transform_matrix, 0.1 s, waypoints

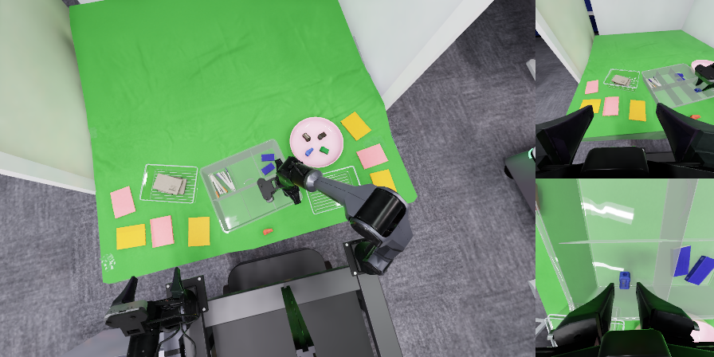R 286 -108 40, -1 -2 -100, 99 17 -1, 34. L 108 298 252, 86 -3 -51, -5 -100 -3, 100. Camera 142 -2 884, 22 -6 -97, -24 -97 0
right matrix: -0.167 0.986 -0.009 0.286 0.986 0.167 -0.016 -0.108 -0.015 -0.011 -1.000 0.040; gripper: 0.034
left matrix: 0.513 -0.055 0.857 0.108 -0.056 -0.998 -0.030 0.298 0.857 -0.033 -0.515 0.252; gripper: 0.100

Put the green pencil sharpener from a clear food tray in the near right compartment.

right matrix: -0.183 0.983 0.004 0.289 0.983 0.183 -0.007 -0.104 -0.008 0.003 -1.000 0.042
